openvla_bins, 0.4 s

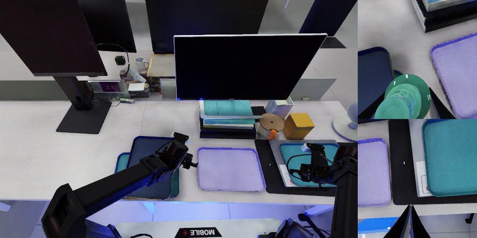R 465 207 690, -3 23 97, 99 13 -1, 0. L 8 151 772, 27 -5 96, 93 26 -24, 46. Camera 826, -2 -62 -78

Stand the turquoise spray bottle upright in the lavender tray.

128 128 128 128 128 128 0 201 135 137 130 148 154 0
